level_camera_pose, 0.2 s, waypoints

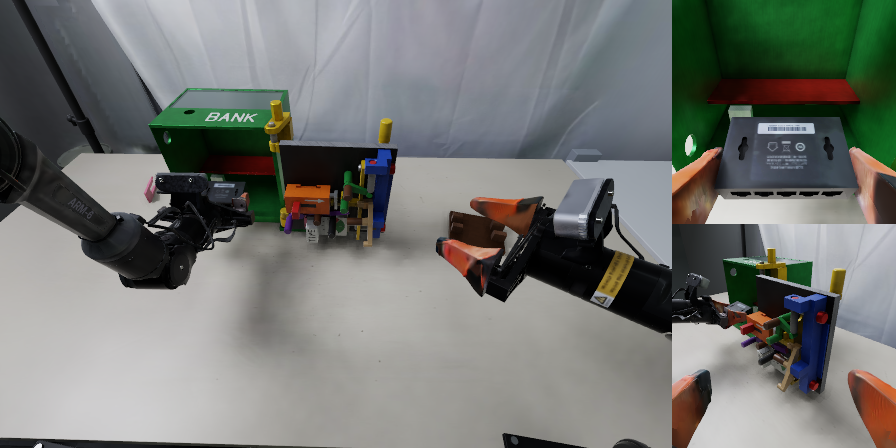R 168 270 274, -70 17 69, 70 2 71, 99. L -224 381 461, 5 27 96, 100 1 -5, 82. Camera 481, 0 70 72, 100 0 0
R542567319430517569570502571099 L444595365505527596600501495082

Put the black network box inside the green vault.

R541572318430524567569502572100 L444595365505526597600500495041
